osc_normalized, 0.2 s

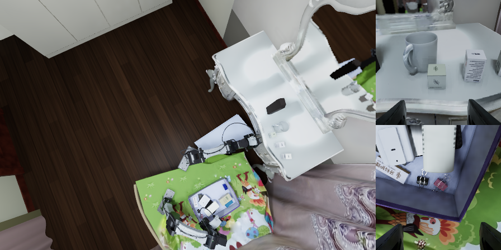R 326 -141 209, -3 7 -100, 93 -35 -6, 69. L 390 547 307, 73 66 -16, 67 -74 0, 55. Camera 1 203 1585, -8 16 -98, 89 45 0

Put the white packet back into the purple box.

[0.003, -0.005, -0.005, 0.001, 0.005, -0.008, -0.41, 0.000, 0.000, 0.000, 0.000, 0.000, 0.000, -0.12]
